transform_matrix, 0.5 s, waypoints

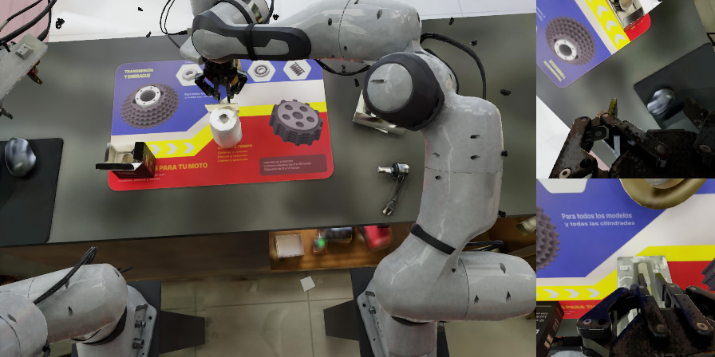R 521 60 67, -34 0 -94, 1 -100 0, 20. L 427 455 283, 1 0 -100, -84 54 -1, 88. Camera -49 -32 1054, 33 -1 -94, -6 -100 -1
right matrix: 0.940 0.010 -0.342 0.521 0.010 -1.000 -0.002 0.060 -0.342 -0.002 -0.940 0.067; gripper: 0.020
left matrix: -0.535 -0.845 0.009 0.427 -0.845 0.535 0.004 0.455 -0.008 -0.005 -1.000 0.283; gripper: 0.088

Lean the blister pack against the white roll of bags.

right matrix: 0.942 -0.002 -0.335 0.521 -0.004 -1.000 -0.004 0.061 -0.335 0.005 -0.942 0.067; gripper: 0.040
left matrix: -0.535 -0.845 0.009 0.427 -0.845 0.535 0.005 0.454 -0.009 -0.005 -1.000 0.284
